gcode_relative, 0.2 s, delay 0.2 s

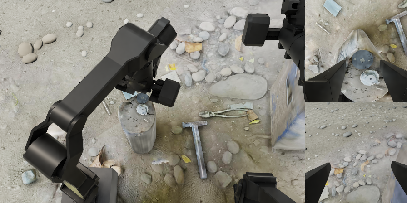R 359 -239 383, 86 -3 -51, -3 -100 1, 86. L 242 70 209, -1 0 -100, -33 -94 0, 47. Camera -39 28 881, 36 2 -93, 3 -100 -1

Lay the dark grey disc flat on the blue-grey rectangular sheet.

T2 G91 G1 X0.5 Y-0.3 Z-2.5 A0.0 B0.0 C0.0 S44.4
